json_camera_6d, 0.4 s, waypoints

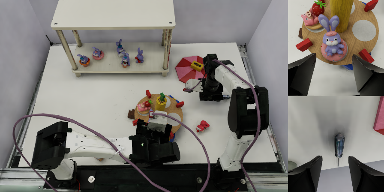R 342 -9 1035, 14 39 91, 3 -92 39, 50. L 36 129 864, 13 -56 82, 99 17 -5, 69. Camera 942, -1 -53 -85
{"right": {"position": [0.342, -0.009, 1.035], "rotation": [-0.990, 0.030, 0.138, 0.026, -0.921, 0.388], "gripper": 0.050}, "left": {"position": [0.036, 0.129, 0.864], "rotation": [0.108, -0.813, -0.572, 0.985, 0.165, -0.049], "gripper": 0.069}}

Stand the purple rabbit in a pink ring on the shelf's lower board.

{"right": {"position": [0.343, -0.011, 1.035], "rotation": [-0.989, 0.028, 0.145, 0.030, -0.922, 0.387], "gripper": 0.050}, "left": {"position": [0.032, 0.126, 0.859], "rotation": [0.082, -0.792, -0.606, 0.991, 0.130, -0.037], "gripper": 0.070}}
